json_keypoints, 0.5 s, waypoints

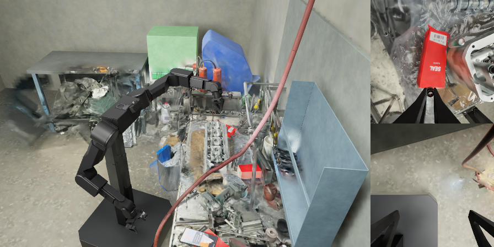R 314 -269 -327, 44 0 -90, 0 -100 0, 99. L 602 460 185, 32 -20 -93, -10 -98 18, 9. Base. Camera 980 -1190 1214, -30 77 -56, 93 36 0
{"right": {"points": [260.9, -269.3, -219.2, 313.7, -209.6, -326.9, 313.9, -328.9, -326.9]}, "left": {"points": [563.6, 484.2, 296.1, 600.6, 445.7, 187.6, 603.6, 474.6, 182.4]}, "base": [0.0, 0.0, 0.000]}

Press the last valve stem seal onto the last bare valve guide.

{"right": {"points": [260.9, -269.3, -219.2, 313.7, -209.6, -326.9, 314.0, -328.9, -326.9]}, "left": {"points": [563.8, 352.8, 329.5, 608.6, 322.1, 221.7, 608.6, 346.3, 217.6]}}
